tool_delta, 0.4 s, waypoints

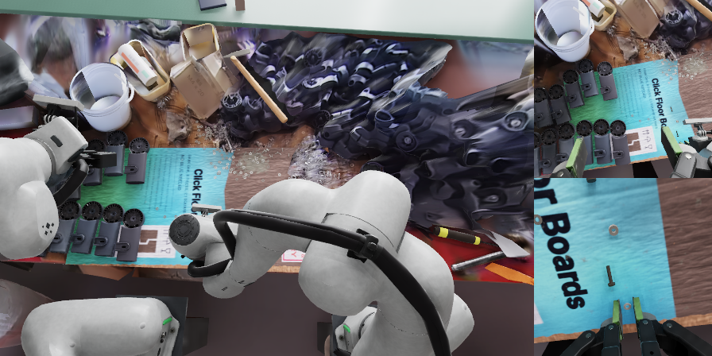R -180 1126 177, 0 100 0, 100 0 -2, 17. L -385 741 327, 2 89 46, 100 1 -6, 87. Camera 1141, -1 94 35, 100 1 0

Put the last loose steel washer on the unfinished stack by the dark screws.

R503500490500500500483
